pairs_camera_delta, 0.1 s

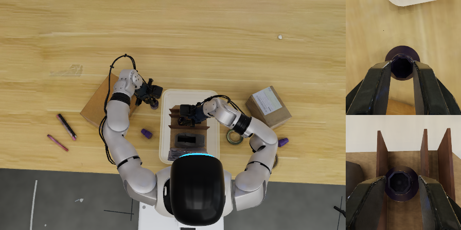R 37 15 1065, -60 23 77, 4 -95 31, 27. L -74 -53 1086, 38 38 84, -22 92 -31, 17. Camera 1091, -1 -30 -95

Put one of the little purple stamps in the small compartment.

R: position x=+8 y=-10 z=-34 rotation rx=+1.6 ry=-1.7 rz=-2.9 grip=-1 | L: position x=-10 y=-19 z=-67 rotation rx=+1.4 ry=-6.1 rz=+0.2 grip=-13
